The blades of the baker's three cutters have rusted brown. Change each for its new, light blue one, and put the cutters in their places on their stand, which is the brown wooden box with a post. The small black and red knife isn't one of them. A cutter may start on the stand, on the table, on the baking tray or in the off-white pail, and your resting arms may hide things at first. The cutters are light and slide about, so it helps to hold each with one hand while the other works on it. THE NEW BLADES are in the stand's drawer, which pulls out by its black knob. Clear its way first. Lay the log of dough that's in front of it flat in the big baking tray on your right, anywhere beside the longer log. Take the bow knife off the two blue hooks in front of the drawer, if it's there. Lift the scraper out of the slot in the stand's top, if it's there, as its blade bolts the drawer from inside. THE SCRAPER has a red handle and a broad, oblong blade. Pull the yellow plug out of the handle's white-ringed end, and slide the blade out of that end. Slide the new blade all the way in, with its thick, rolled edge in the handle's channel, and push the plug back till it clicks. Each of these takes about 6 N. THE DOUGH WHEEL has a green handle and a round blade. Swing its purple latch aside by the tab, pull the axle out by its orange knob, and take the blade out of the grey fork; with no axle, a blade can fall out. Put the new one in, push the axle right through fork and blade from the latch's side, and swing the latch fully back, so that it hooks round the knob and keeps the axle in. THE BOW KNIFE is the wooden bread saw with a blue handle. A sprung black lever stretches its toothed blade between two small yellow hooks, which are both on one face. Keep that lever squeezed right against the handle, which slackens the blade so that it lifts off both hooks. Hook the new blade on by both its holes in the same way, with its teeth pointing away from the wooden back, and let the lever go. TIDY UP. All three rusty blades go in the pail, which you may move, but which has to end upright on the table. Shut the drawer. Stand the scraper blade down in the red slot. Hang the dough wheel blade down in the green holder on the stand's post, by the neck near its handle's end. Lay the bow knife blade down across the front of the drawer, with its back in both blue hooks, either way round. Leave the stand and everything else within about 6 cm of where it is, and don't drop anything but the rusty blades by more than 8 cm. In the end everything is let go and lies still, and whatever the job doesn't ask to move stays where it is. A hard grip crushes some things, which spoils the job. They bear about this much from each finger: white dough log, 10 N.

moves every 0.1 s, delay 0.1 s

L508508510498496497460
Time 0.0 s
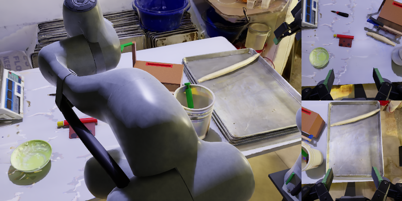C540 R623641505484587547595502530088e655598357 L452641453486587547595499530088e512596316

L515516521497492494460
L531529541494484490460
L542538560492478486460
L550544573490474485474
L553544581488473484484
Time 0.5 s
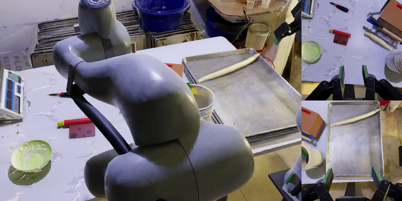C540 R623641505484587547595502530088e655598357 L460649461486590541589493546037e512590324

L554542585488473484500
L552541587488472484500
L549543586488472485500
L548545585489472486500
L546550582489472488500
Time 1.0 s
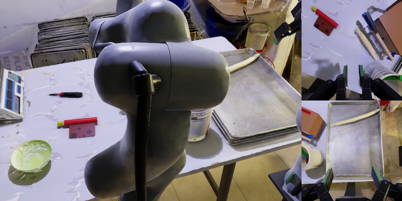C540 R623641505484587547595502530088e655598357 L483668490492598521562489577028e503573363

L544553580489472490500
L541559576489473492500
L539564574489474493500
L533563564490477494500
L530561556490480495500
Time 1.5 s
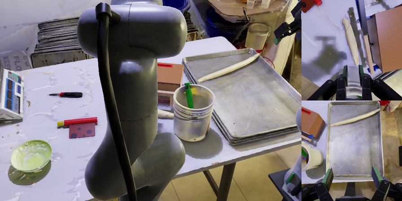C540 R623641505484587547595502530088e655598357 L500691515497600506532495595028e490576400

L522548543492485497500
L515534533494489499500
L506516521497493501500
L500502513499496503500
L496493507500498504500
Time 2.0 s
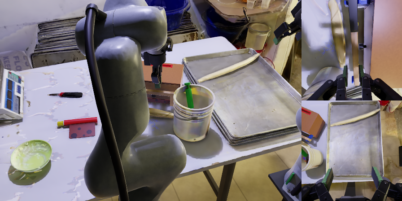C540 R623641505484587547595502530088e655598357 L507707526504600498518501598028e483587421

L495491503500499504500
L495492502500499504500
L495493501500499504500
L496494500500499503500
L498495499
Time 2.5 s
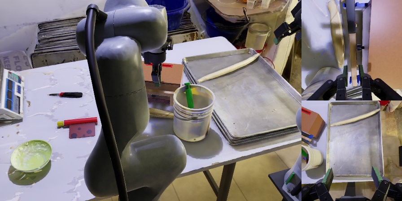C540 R623641505484587547595502530088e655598357 L507706527502600498517501598028e483588422

L498497499
L498498498
L499500499
L499501499
L500501498
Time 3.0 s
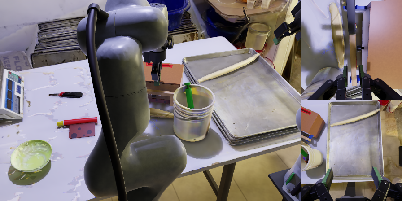C540 R623641505484587547595502530088e655598357 L506704527500600498517502599028e483588421

L500501498
L501501498
L501501498
L501501498
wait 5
L499510501
L499521501502500500500
L498531502
L499538503
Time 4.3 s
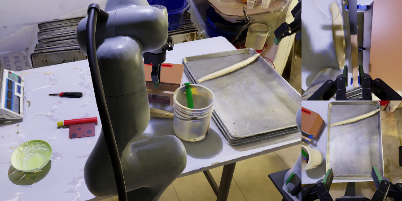C540 R623641505484587547595502530088e655598357 L506706526500600499517501599028e483588422

L501539504
L502538506
L502528507
L502519508
L502515506
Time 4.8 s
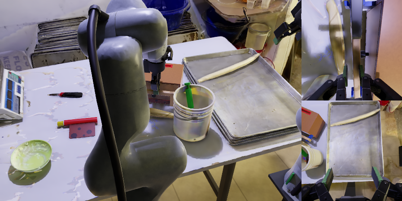C540 R623641505484587547595502530088e655598357 L505715525499600500517500599028e483590424

L502514506
L502513505
L502513505
L502512505
L501511504
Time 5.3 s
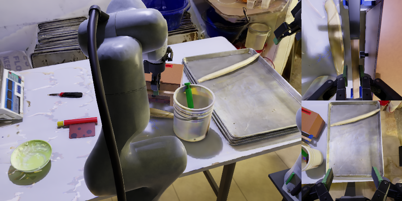C540 R623641505484587547595502530088e655598357 L505717525499600500517500599028e483591425

L501506505499500499472
L500499505500500499472
L499494503500500500474
L498494498500501501481
L498494498500501501481
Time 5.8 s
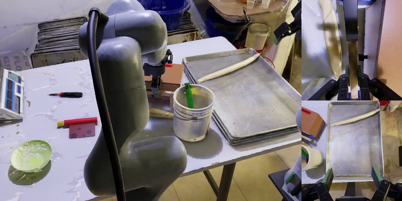C540 R623641505484587547595502530088e655598357 L506721527501600500517500599019e482593428

L498494498500501501481
L498494498
L499494499
L499494499
L499494499
L500496499
L500498498
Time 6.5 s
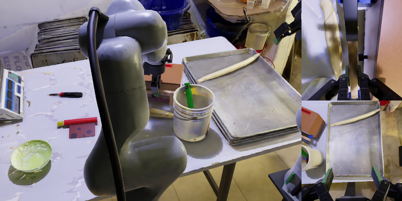C540 R623641505484587547595502530088e655598357 L505719527500600500517500599019e482593427

L501500498
L501501498
L501502498
L501501498
hold
hold
